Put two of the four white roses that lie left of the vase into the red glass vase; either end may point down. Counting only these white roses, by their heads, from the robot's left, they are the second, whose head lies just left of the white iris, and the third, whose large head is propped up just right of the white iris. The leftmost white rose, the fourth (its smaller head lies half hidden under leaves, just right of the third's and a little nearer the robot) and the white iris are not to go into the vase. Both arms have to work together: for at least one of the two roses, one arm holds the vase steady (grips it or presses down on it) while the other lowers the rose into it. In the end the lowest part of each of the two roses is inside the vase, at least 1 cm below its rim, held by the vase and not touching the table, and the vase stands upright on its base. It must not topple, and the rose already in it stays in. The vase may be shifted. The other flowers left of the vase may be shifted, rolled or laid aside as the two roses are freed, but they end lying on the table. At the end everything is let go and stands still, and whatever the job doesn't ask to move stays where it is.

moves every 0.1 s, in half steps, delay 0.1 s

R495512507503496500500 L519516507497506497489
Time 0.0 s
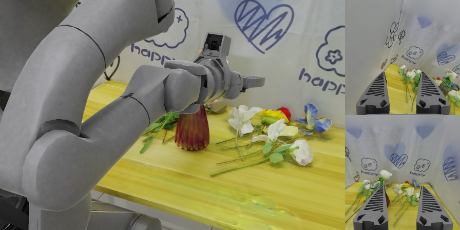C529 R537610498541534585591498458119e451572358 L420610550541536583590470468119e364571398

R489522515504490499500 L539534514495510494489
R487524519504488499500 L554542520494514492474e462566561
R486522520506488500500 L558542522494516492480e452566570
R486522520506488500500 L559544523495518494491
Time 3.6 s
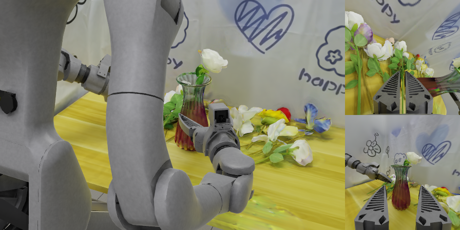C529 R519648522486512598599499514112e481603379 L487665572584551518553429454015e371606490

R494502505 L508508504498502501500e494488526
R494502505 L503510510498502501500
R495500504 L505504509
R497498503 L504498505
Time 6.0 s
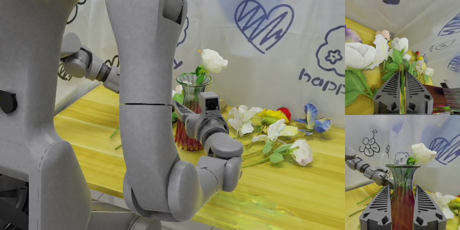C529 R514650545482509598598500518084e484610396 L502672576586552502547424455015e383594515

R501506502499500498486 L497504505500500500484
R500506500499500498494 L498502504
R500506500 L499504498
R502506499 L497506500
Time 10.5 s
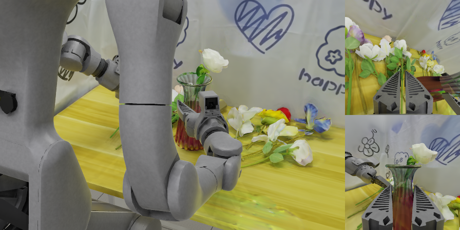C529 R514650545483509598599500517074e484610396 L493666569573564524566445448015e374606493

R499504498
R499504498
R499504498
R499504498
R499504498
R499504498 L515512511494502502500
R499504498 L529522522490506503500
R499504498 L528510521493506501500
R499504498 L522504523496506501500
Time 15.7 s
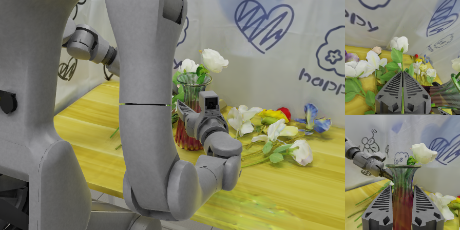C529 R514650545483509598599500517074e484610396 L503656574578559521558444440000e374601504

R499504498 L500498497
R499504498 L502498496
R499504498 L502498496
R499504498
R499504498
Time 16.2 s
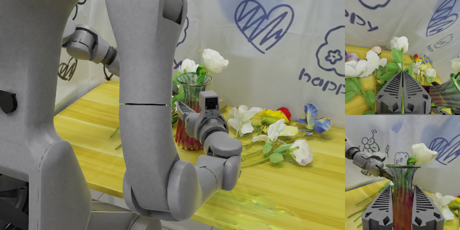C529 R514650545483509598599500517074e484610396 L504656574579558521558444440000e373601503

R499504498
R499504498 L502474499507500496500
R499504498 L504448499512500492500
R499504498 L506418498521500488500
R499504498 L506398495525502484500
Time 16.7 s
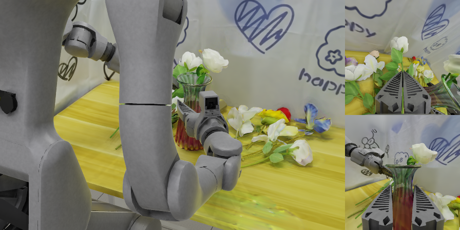C529 R514650545483509598599500517074e484610396 L505645573582552525554446436000e371602500

R499504498 L504390492528502484500
R499504498 L502390490528500484500
R499504498 L503386485530500483500
R499504498 L500388482530500483500
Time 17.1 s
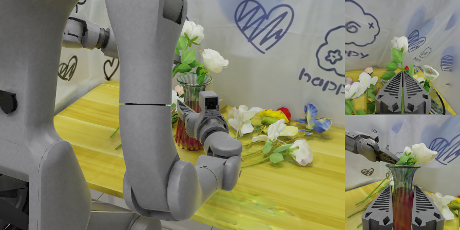C529 R514650545483509598599500517074e484610396 L506622571587535534547453425000e364602495

R499504498 L497388479531502481500
R499504498 L496388477531502481500
R499504498 L494390474533500480500e478504461
R499504498 L494390471533500480500e483506459
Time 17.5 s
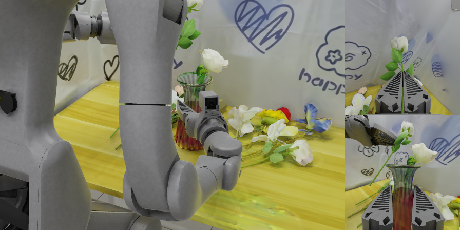C529 R514650545483509598599500517074e484610396 L505598567591514539541466416000e358602489

R499504498 L493392464532502478500
R499504498 L490394464533502480500
R499504498 L495406457533500480500
R499504498 L503414451534500479500
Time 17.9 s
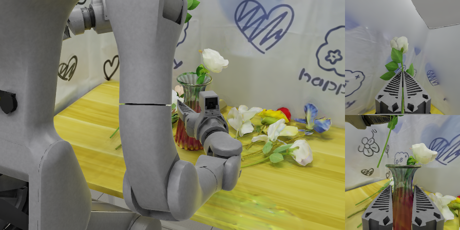C529 R514650545483509598599500517074e484610396 L504577560592492539537480409000e356603482

R499504498 L519440445528502481500
R499504498 L530464443524502485500
R499504498 L526480457517500489500
R499504498 L528502458518500490500e529516478
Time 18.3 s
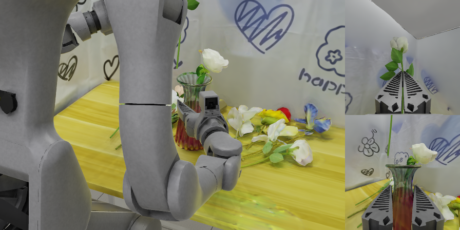C529 R514650545483509598599500517074e484610396 L509567549590475535534493406000e358605478

R499504498 L532524452521500490500
R499504498 L526526460515500493500
R499504498 L513542476512500498500
R499504498 L509562479510500502500
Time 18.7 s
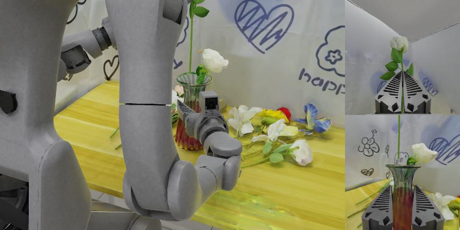C529 R514650545483509598599500517074e484610396 L513574541589466532534503406000e363607475

R499504498 L509560482507500502500
R499504498 L509560482508500504500
R499504498 L510568481511502504500
R499504498 L509562482508502504500
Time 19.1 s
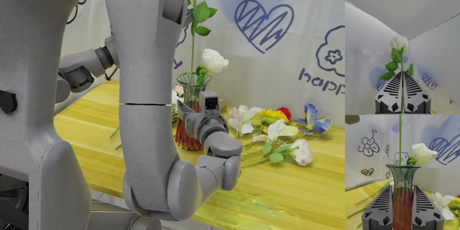C529 R514650545483509598599500517074e484610396 L515585538589467530534508406000e364608475

R499504498 L513558484510500505500
R499504498 L516564481512500508500
R499504498 L517566483512500508500
R499504498 L517566483512500505500
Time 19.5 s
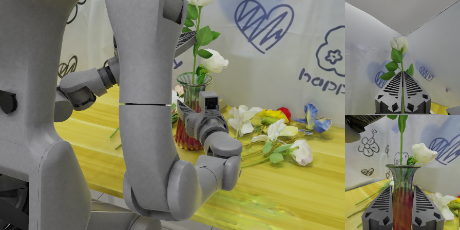C529 R514650545483509598599500517074e484610396 L517598535591469528534516407000e367609476

R499504498 L517568483512500505500
R499504498 L515562484511502507500
R499504498 L510552494507502505500
R499504498 L506544500e525504505
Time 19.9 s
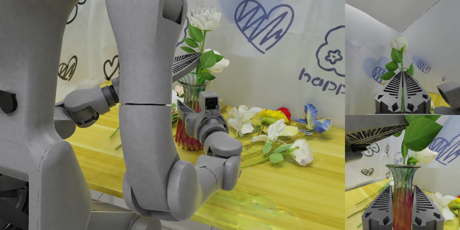C529 R514650545483509598599500517074e484610396 L519611532592471525532522408000e372610477

R499504498 L504536502504500502500e524504503
R499504498 L503526500
R499504498 L503514500
R499504498 L503512500
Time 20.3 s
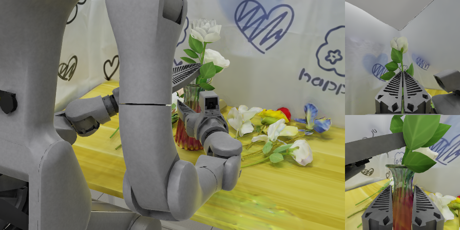C529 R514650545483509598599500517074e484610396 L519617533592471526533524408000e375610478

R499504498 L503514500
R499504498 L502514499
R499504498 L502510499
R499504498 L502510499
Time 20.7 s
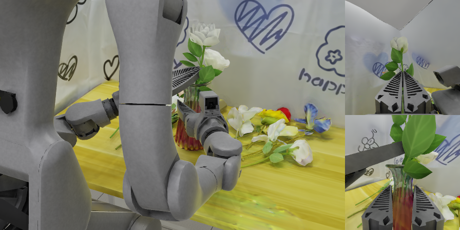C529 R514650545483509598599500517074e484610396 L518620534592471526533524409000e376610480

R499504498 L504510499
R499504498 L504510499
R499504498 L504506499
R499504498 L503502497
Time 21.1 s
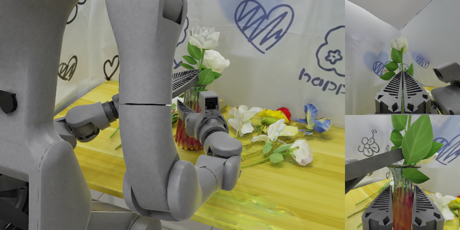C529 R514650545483509598599500517074e484610396 L518622534592471526533524409000e377610481

R499504498 L505498496
R499504498 L505498496
R499504498 L505500496
R499504498 L505500496
R499504498 L503500497
R499504498
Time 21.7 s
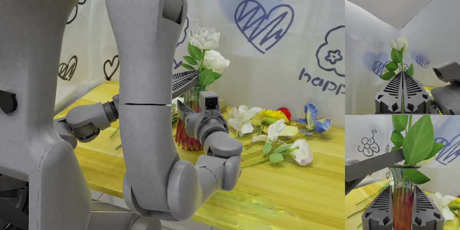C529 R514650545483509598599500517074e484610396 L518622534592471525532524409000e378610481

R499504498
R499504498
R499504498 L500500500500500500514
R499504498 L500500500500500500508
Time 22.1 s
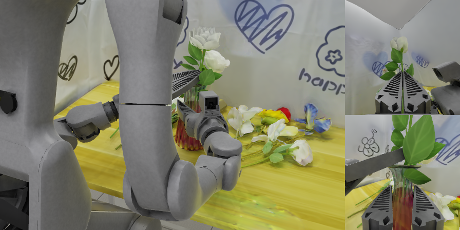C529 R514650545483509598599500517074e484610396 L518622534592471525532524409002e378610481

R499504498
R499504498
R499504498
R499504498
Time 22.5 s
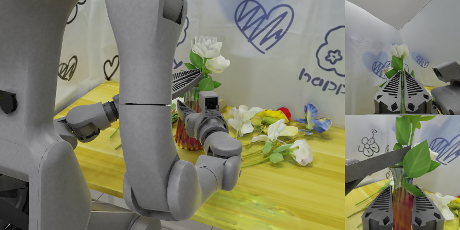C529 R514650545483509598599500517074e484610396 L518622534592471525532524409006e377610481

R499504498
R499504498 L502504499499500508500
R499504498 L502508499497500518500
R499504498 L500514497495500525500
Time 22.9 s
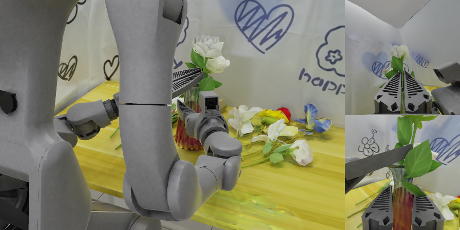C529 R514650545483509598599500517074e484610396 L519621534594476525531526409006e374610479

R499504498 L500516494495500525500
R499504498 L499516493495500525505
R499504498 L498516494495500525505
R499504498 L479510481492496515500
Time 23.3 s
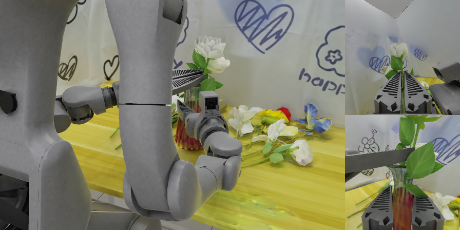C529 R514650545483509598599500517074e484610396 L520623534596493526527528408010e365608474

R499504498 L460506468488494505500
R499504498 L440508467480490504500
R499504498 L428504474474488504500
R499504498 L445506479479492503500
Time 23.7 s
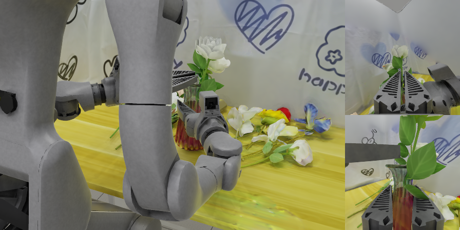C529 R514650545483509598599500517074e484610396 L510622529595498532532519407010e357606465

R499504498 L450516500476490502506
R499504498 L441520526470484502506
R499504498 L457518518477488501500
R499504498 L470522526480490501505
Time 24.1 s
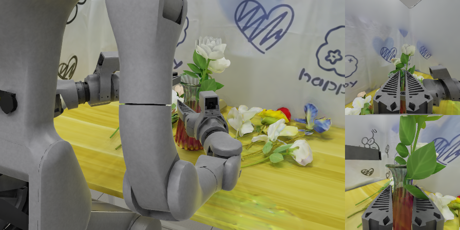C529 R514650545483509598599500517074e484610396 L500625533591505540540503408016e351603457

R499504498 L468526548474488501505
R499504498 L467526551474488501500
R499504498 L468526548474490501506
R499504498 L466526553474488501505
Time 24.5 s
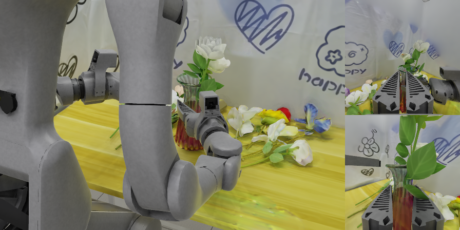C529 R514650545483509598599500517074e484610396 L493630544588513546548488413022e351602455

R499504498 L471524549477488501500e512506490
R499504498 L472524550474488501506e518508490
R499504498 L472524553470486499505
R499504498 L480518541479490500500
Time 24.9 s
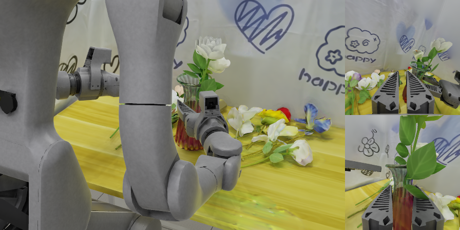C529 R514650545483509598599500517074e484610396 L487635553583522551555475420027e353603454

R499504498 L483520538476488499500
R499504498 L479528544469484500500
R499504498 L484530540464482501500
R499504498 L489528533464482501500
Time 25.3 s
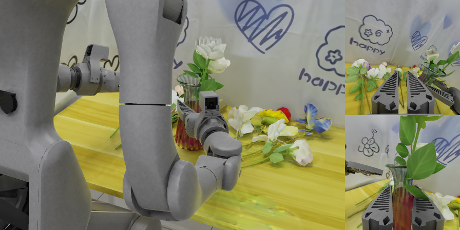C529 R514650545483509598599500517074e484610396 L483641562577534554564461433027e358606454

R499504498 L492528528465484499500
R499504498 L495528528465484499500
R499504498 L496528527466482500500
R499504498 L498528525465482499500
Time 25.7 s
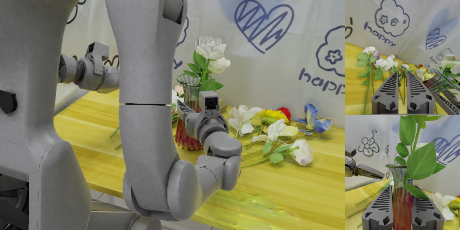C529 R514650545483509598599500517074e484610396 L480648568569548554572448454027e370610456

R499504498 L498528525465482499505
R499504498 L501526526465484499505
R499504498 L504524523466484497500
R499504498 L505524525466484497500e576502546
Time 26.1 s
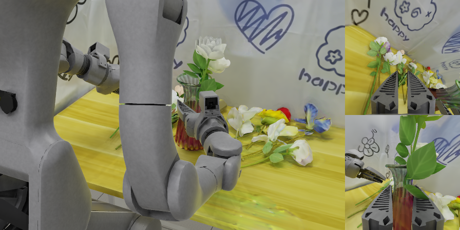C529 R514650545483509598599500517074e484610396 L476656574561562549577440478031e387612461

R499504498 L508526522467484502500e568496552
R499504498 L501530523475486508500
R499504498 L510516515483492504500
R499504498 L511514507492496506500
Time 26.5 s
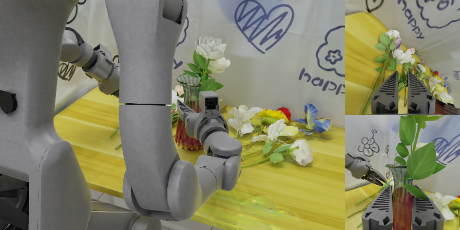C529 R514650545483509598599500517074e484610396 L475663578554573543581441498031e398612469

R499504498 L510516502499498511500e491500518
R499504498 L500522500500498516500e477502517
R499504498 L490526501499498514500
R499504498 L494520500499498508500
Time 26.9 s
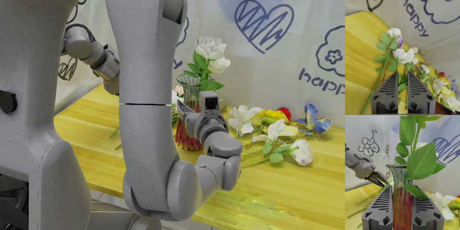C529 R514650545483509598599500517074e484610396 L476666578546577543586449500031e399611472

R499504498 L497510500500498506500
R499504498 L497510500501500507500e475502516
R499504498 L500512500501500507500e470502520
R499504498 L490518503501498510500
